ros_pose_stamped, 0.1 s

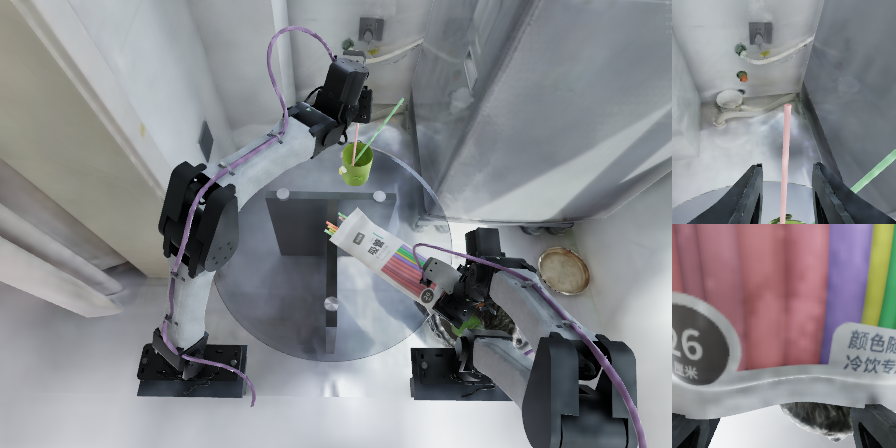R 142 -267 22, 9 11 -99, 81 -59 1, 71. L 528 -42 258, 85 -25 -46, -22 -97 12, 25. Camera -97 2 859, 45 -1 -89, 1 -100 2
right_pose: {position: {x: 0.1420, y: -0.2668, z: 0.0223}, orientation: {x: -0.889, y: -0.453, z: -0.065, w: 0.027}}
right_gripper: {position: 0.0705}
left_pose: {position: {x: 0.5284, y: -0.0425, z: 0.2575}, orientation: {x: 0.852, y: -0.062, z: 0.509, w: 0.108}}
left_gripper: {position: 0.0253}

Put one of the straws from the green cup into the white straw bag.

right_pose: {position: {x: 0.1418, y: -0.2668, z: 0.0222}, orientation: {x: -0.889, y: -0.453, z: -0.065, w: 0.027}}
right_gripper: {position: 0.0702}
left_pose: {position: {x: 0.5435, y: -0.0500, z: 0.2412}, orientation: {x: 0.851, y: -0.067, z: 0.510, w: 0.109}}
left_gripper: {position: 0.0255}
